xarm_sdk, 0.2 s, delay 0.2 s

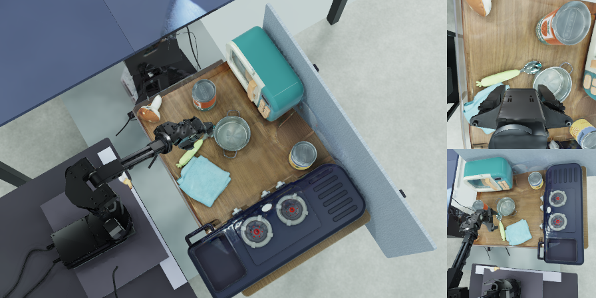R 299 78 110, 18 8 -98, 98 11 19, 50. Camera 174 -282 1475, 12 21 -97, 88 -48 0
arm.set_servo_cartesian([298.6, 77.7, 109.6, 169.1, -3.1, 96.8])
arm.set_gripper_position(850)

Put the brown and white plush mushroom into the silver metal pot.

arm.set_servo_cartesian([269.7, 130.7, 104.8, 173.2, -1.2, 104.4])
